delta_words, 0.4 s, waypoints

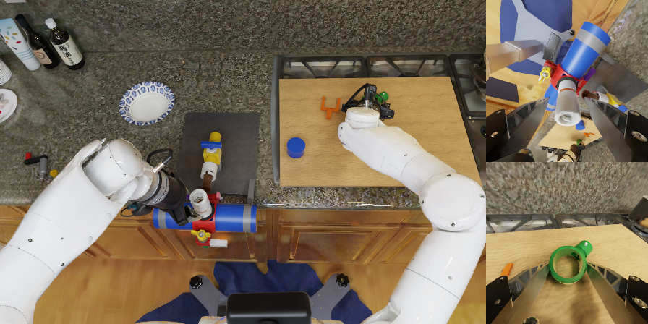R 336 954 724, 34 60 73, 94 -14 -32, 55. L -178 846 355, 29 94 16, -44 -2 90, 65. Camera 1031, -6 87 49, 100 7 0

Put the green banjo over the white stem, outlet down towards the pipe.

R up 19 tipaway 0 close 40 L left 29 up 7 near 2 tipaway 1 cw 2 close 1
